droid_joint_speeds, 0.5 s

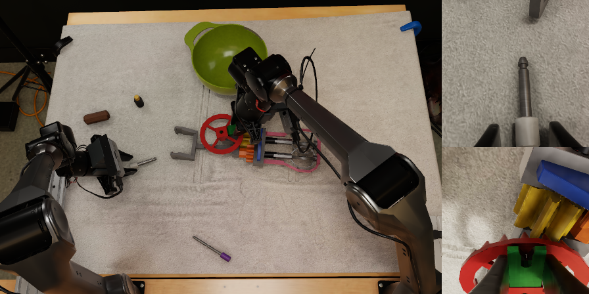R joints 37 123 -105 69 -19 115, 371 41 74, -7 34 -94, -98 -22 -1, 22. L joints 24 100 -49 47 40 93, 303 300 20, 23 -61 -76, -94 -35 0, 30. Camera -33 17 968, 37 6 -93, 0 -100 -7

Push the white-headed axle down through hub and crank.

[0.00, 0.00, 0.00, 0.00, 0.00, 0.00, 1.00, 0.00, 0.00, 0.00, 0.00, 0.00, -0.01, 0.75]
